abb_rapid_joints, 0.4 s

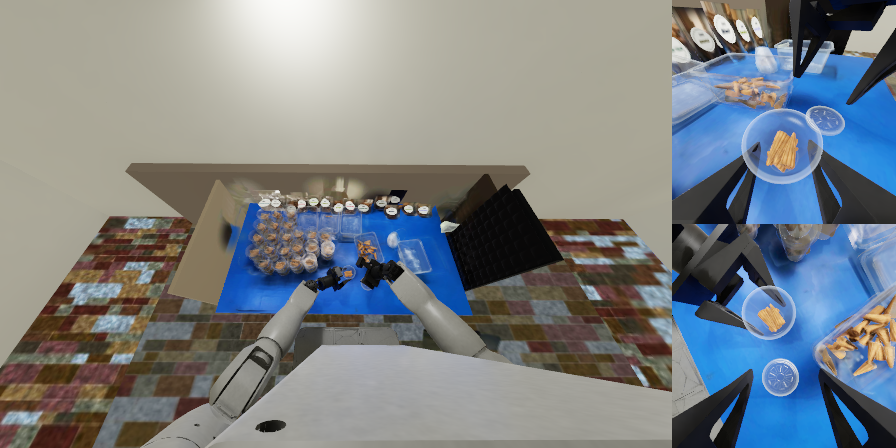R joints 4 -24 32 85 17 -34 39, 407 -89 89, 19 40 -90, 88 -47 -2, 77. L joints 0 13 -30 -53 -1 -27 35, 420 -5 43, 40 -85 -34, -90 -43 0, 55. Torso joints -463. Base. Camera 160 58 1001, 50 0 -86, 0 -100 0
T_ROB_R: MoveAbsJ [3.7,-23.8,31.8,85.2,17.5,-33.8,39.1], vmax, fine, tool0;
T_ROB_R: g_MoveTo 76.7;
T_ROB_L: MoveAbsJ [0.2,12.5,-30.2,-52.8,-0.9,-26.9,35.0], vmax, fine, tool0;
T_ROB_L: g_MoveTo 55.4;
Set_torso [-463.2];
Set_base [0.0,0.0,0.0];

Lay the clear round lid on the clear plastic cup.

T_ROB_R: MoveAbsJ [9.8,-21.2,27.2,79.5,15.8,-26.7,31.0], vmax, fine, tool0;
T_ROB_R: g_MoveTo 84.4;
T_ROB_L: g_MoveTo 53.4;
Set_base [0.0,0.0,-0.1];
